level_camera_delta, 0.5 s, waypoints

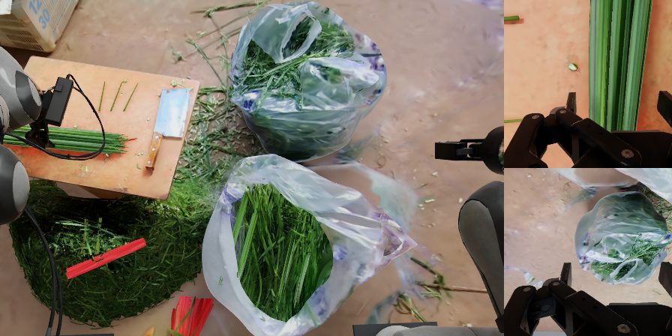R 374 669 326, -4 88 47, -100 -1 -6, 88. L -551 1018 544, 1 100 0, -10 0 -100, 83. Camera 1460, 0 92 39, 100 1 0

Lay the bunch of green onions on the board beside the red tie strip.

L500422498499500501501
